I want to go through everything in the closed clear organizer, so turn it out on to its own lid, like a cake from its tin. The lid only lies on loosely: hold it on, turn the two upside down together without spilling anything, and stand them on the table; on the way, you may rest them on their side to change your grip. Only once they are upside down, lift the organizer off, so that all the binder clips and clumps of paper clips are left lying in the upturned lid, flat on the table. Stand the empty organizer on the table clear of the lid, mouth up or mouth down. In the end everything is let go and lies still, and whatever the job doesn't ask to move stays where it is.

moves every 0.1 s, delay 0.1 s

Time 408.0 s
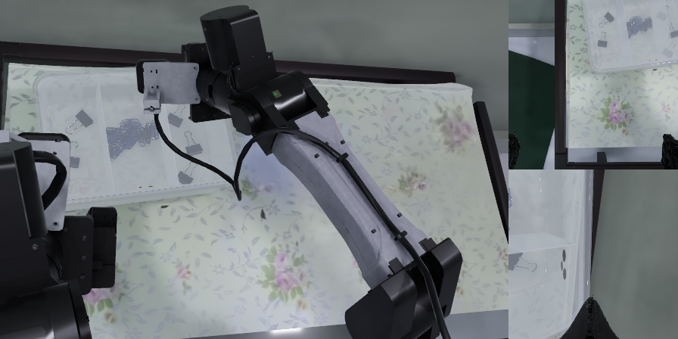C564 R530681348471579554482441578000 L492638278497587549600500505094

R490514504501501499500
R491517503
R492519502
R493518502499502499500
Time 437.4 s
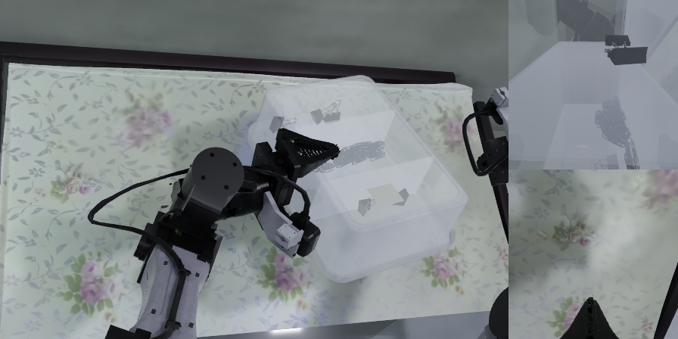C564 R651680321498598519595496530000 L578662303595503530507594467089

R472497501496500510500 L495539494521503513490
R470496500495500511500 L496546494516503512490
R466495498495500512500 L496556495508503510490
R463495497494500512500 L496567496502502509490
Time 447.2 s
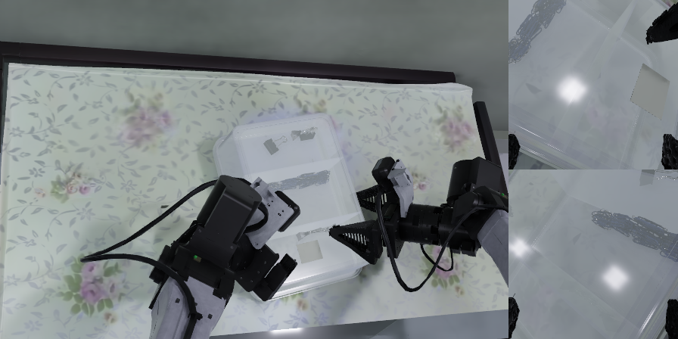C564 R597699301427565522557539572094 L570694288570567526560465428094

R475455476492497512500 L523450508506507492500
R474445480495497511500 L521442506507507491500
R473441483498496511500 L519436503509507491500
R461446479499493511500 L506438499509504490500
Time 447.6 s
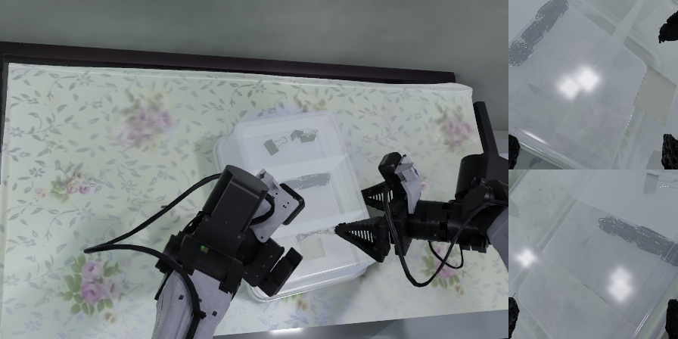C564 R597692301428566521557539572094 L569689288568569524562463430094

R450453474498490511500 L494444498509502490500
R448461472496490511500 L491452500508501490500
R446467471495489511500 L487459500508500490500
R445472470494488511500 L485464498508501491500
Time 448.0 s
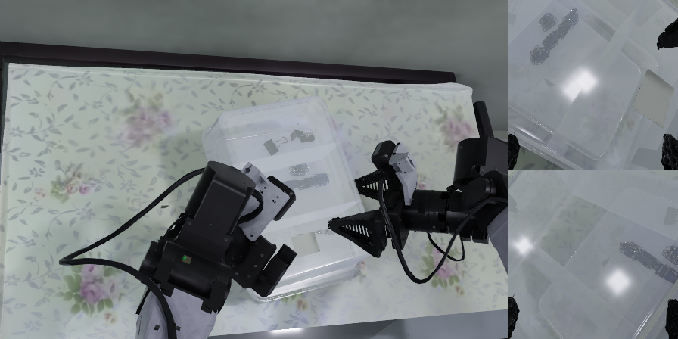C564 R588683300427566518552537577094 L561679287567568530566464434094

R447475470494488511500 L487468496508502491500
R445476471496487511500 L486473493508503491500
R444476474499487511500 L485479490508504491500
R446475476501488511500 L488483489507505491500
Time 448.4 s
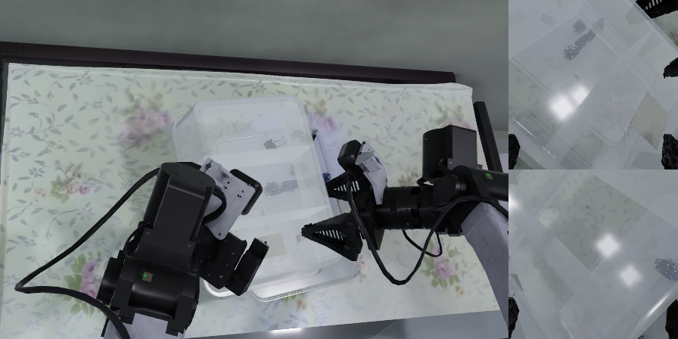C564 R576683297426566507544541580094 L549674288562567540574466442094

R445475478504487512500 L488488488506505490500
R444474480506487513500 L488491488505505490500
R447475481507487513500 L491493488505506490500
R447478480507486514500 L491498490504506490500
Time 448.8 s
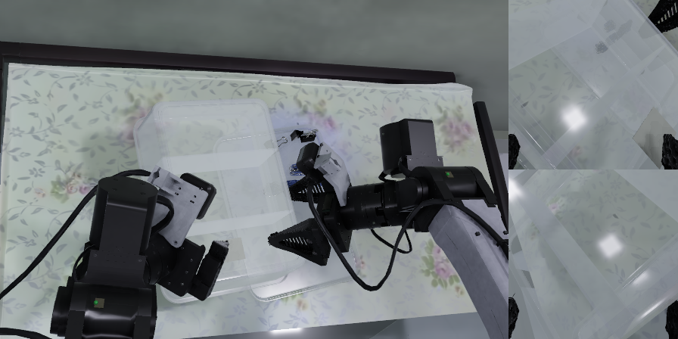C564 R563683293426567499536541584094 L535674287557567548580467450094

R448481480507486514500 L492502491505506489500
R450482480507486514500 L495504492505507489500
R450491481506486514500 L495506492506507489500
R450499482505486514500 L495504495508507489500
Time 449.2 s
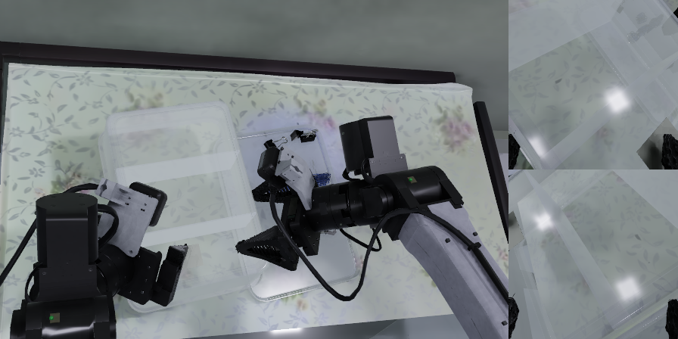C564 R552682291426567495527537589094 L524680285552568551585466460094

R453504482503486514500 L497502497509507490500
R458512484501487513500 L501504501511508491500
R463518486501488512500 L505507505513509491500
R470521484499490511500 L510512506511510490500
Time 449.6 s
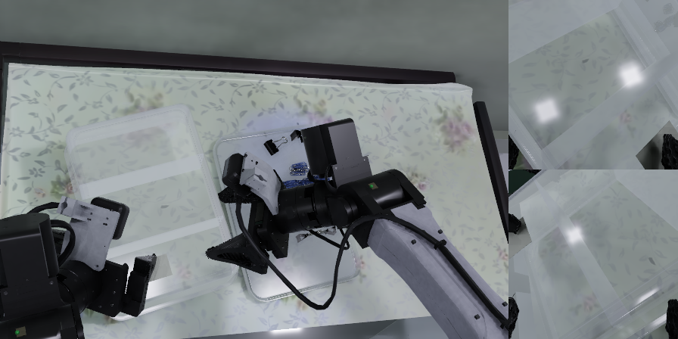C564 R542687290425566491519534592094 L515687282548570554588465467094

R474523482498491511500 L514516507510510490500
R481519481497492510500 L519513506508511490500
R484514480497492509500 L521509504508511490500
R491507482498493507500 L514506501505509492500
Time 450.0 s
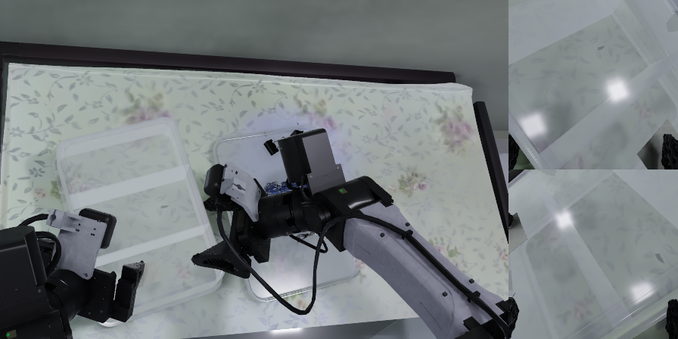C564 R540698290426567489519535592094 L512695281548569554588465468094

R498503484498494504500 L507508496502507495500
R508500486497495502500 L498504493499505496500
R518499489496497501500 L490502492497502497500
R522491487494498500500 L488494493496501497500
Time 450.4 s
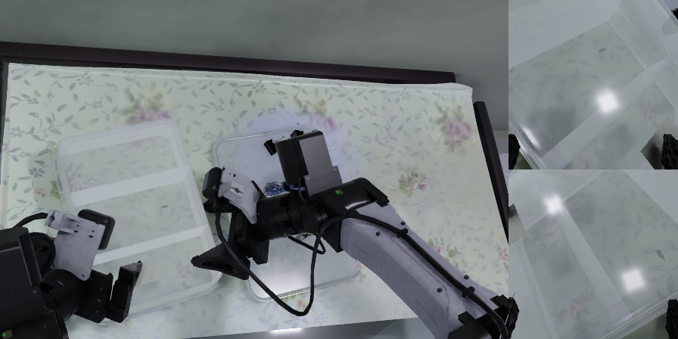C564 R541700289427567488517535592094 L511696281549567555587466464094

R524482487494499500500 L488486497495501497500
R522463483497499501500 L489470504496502496500
R520446481500498503500 L488459508497503496500
R520433476503498505500 L490453507498503495500
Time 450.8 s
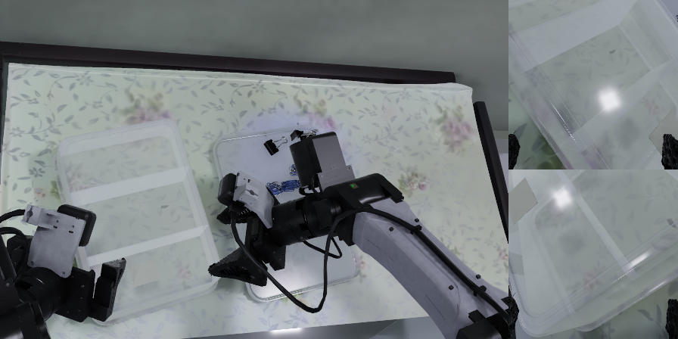C564 R548697285429569483519541589094 L505690282546569555588467467094

R520430473504498505500 L494452504497503494500
R518441472503498505500 L498459502498503493500
R514450475503498505500 L498464503499503493500
R509468482502498505500 L502480501498503493500
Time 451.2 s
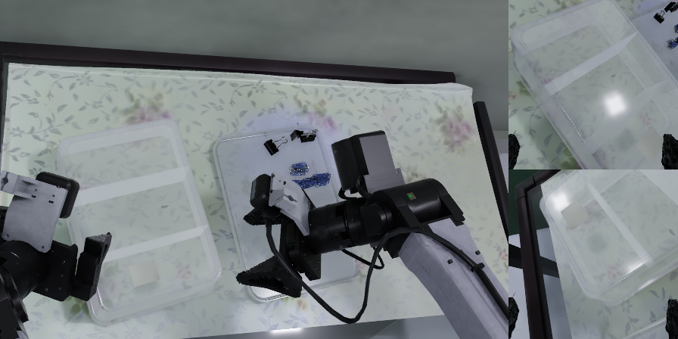C564 R553679281428568487519537591094 L500673286544569558589471466094

R505479487501498504500 L505491500498503493500
R502486491501499504500 L507499499498503493500
R501487494501499505500 L506499501498503493500
R501487496502499505500 L505499502499503494500
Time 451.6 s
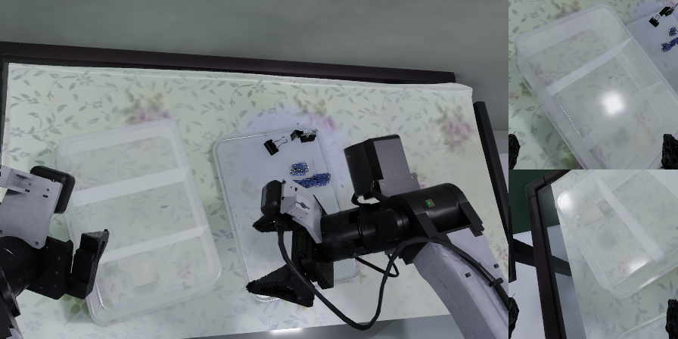C564 R554676278428568486518537591094 L499670285545569557589469466094

R501486496502499505500 L505498503500503494500
R500487496503499505500 L504497503501502495500
R498489497502499504500 L503496502501501497500
R498494498501499503500 L501497502
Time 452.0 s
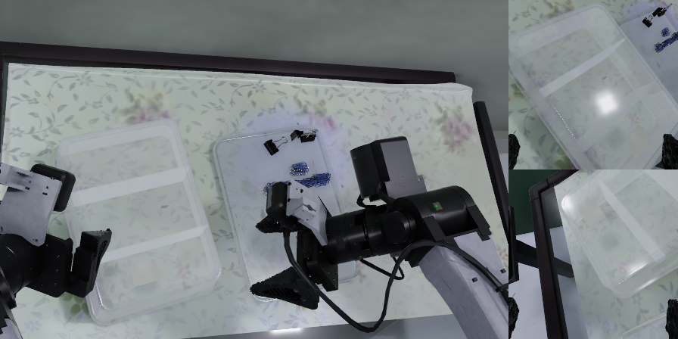C564 R555674277427567487517536592094 L500670286549567555587466465094

hold
hold
hold
R500502501
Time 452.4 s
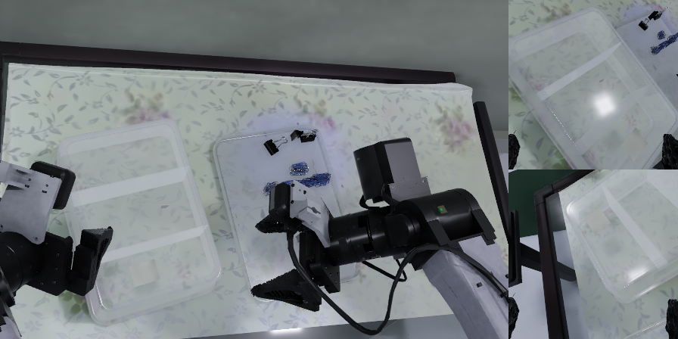C564 R554672277425565487515536592094 L500669286550566555586465464094

R500502501
R500502501
R500502501
R501502501
R500502501
R500502501
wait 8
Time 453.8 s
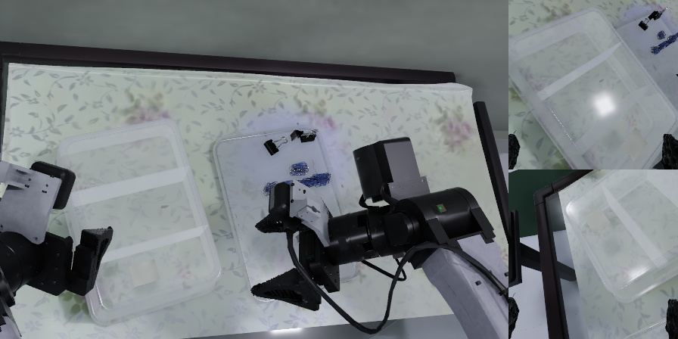C564 R554673277426565487516536592094 L500669286550566555586465464094

hold
hold
hold
hold
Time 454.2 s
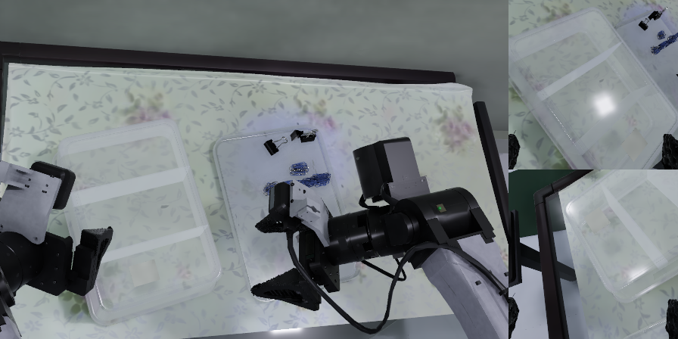C564 R554673277426565487516536592094 L500669286550566555586465464094

done
